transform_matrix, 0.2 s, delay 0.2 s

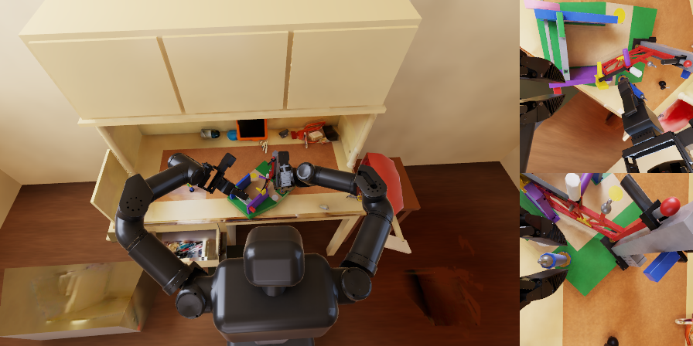R 524 -94 81, 34 1 -94, 1 -100 -1, 36. L 440 87 164, -3 -64 -76, -73 -51 46, 17. Camera -165 36 1249, 55 -2 -83, -5 -100 -1
right matrix: 0.942 0.015 0.336 0.524 0.011 -1.000 0.013 -0.094 0.336 -0.009 -0.942 0.081; gripper: 0.036
left matrix: 0.687 -0.726 -0.029 0.440 -0.568 -0.512 -0.645 0.087 0.453 0.460 -0.764 0.164; gripper: 0.017

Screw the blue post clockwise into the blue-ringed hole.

right matrix: 0.892 0.320 0.320 0.526 0.300 -0.948 0.110 -0.098 0.339 -0.002 -0.941 0.081
left matrix: 0.687 -0.726 -0.029 0.440 -0.568 -0.511 -0.645 0.087 0.454 0.460 -0.763 0.164
